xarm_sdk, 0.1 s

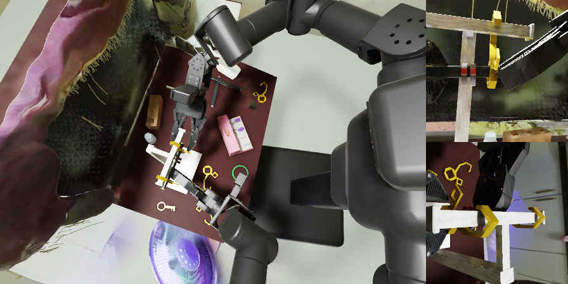R 471 -17 213, 12 78 -62, 98 -18 -4, 34. L 478 69 212, 89 -45 -3, -7 -6 -100, 15. Camera 348 126 859, 4 -25 -97, -99 -17 0
right.set_servo_cartesian([471.0, -17.2, 213.1, -176.6, -51.8, 76.9])
right.set_gripper_position(267)
left.set_servo_cartesian([478.3, 69.0, 211.8, -91.9, -4.7, -116.7])
left.set_gripper_position(114)

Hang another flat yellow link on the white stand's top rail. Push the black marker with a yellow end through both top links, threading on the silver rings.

right.set_servo_cartesian([470.7, -16.0, 215.2, -178.0, -51.3, 78.0])
right.set_gripper_position(0)
left.set_servo_cartesian([477.9, 70.0, 210.5, -91.9, -4.1, -116.7])
left.set_gripper_position(0)
